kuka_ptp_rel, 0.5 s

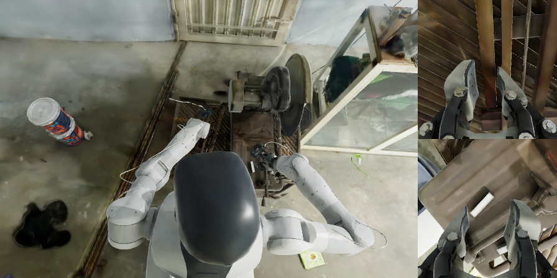R joints -104 -16 79 -119 -32 -21 44, 347 -242 149, 34 48 -81, 82 -57 0, 46. L joints 50 -91 -43 -50 57 18 -60, 533 47 44, 34 -9 -93, -25 -97 0, 24. Camera -25 8 1343, 37 0 -93, 6 -100 2

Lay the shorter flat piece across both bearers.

R: GRIP(46.5)
L: PTP_REL {A1 -0.07, A2 -0.13, A3 -0.07, A4 0.28, A5 0.01, A6 -0.10, A7 0.10}
L: GRIP(0.0)
